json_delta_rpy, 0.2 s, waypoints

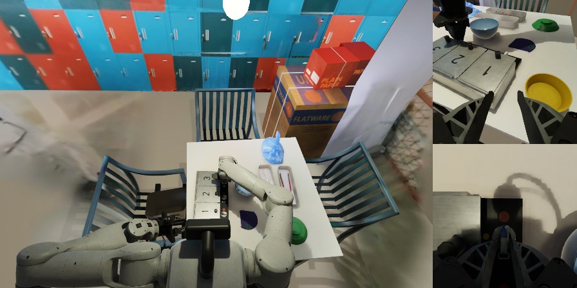R 536 -91 38, 23 -1 -97, -4 -100 0, 17. L 245 113 140, 35 -74 -58, -90 -43 0, 35. Camera -123 -10 1219, 62 -2 -78, -1 -100 2

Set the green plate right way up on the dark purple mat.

{"right": {"position": {"x": -0.4, "y": -0.7, "z": 0.2}, "rotation": {"roll": 0.0, "pitch": 0.1, "yaw": 0.0}, "grip": 0.28}, "left": {"position": {"x": 0.1, "y": 0.0, "z": 0.0}, "grip": 0.44}}
